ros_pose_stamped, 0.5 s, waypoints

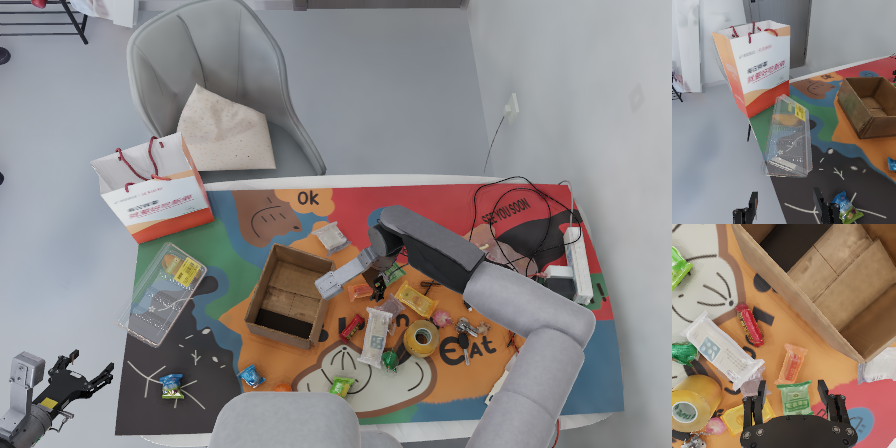R 425 -123 87, -3 12 -99, 90 44 3, 65. L 253 434 167, 74 -29 -60, -38 -92 -2, 70. Camera 47 -30 1237, 42 -2 -91, -4 -100 1
right_pose: {position: {x: 0.4249, y: -0.1234, z: 0.0866}, orientation: {x: -0.525, y: -0.849, z: -0.042, w: 0.042}}
right_gripper: {position: 0.0647}
left_pose: {position: {x: 0.2531, y: 0.4336, z: 0.1670}, orientation: {x: 0.877, y: -0.181, z: 0.439, w: 0.077}}
left_gripper: {position: 0.0704}

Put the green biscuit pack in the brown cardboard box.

right_pose: {position: {x: 0.4688, y: -0.1759, z: 0.0524}, orientation: {x: -0.461, y: -0.883, z: 0.038, w: -0.077}}
right_gripper: {position: 0.0646}
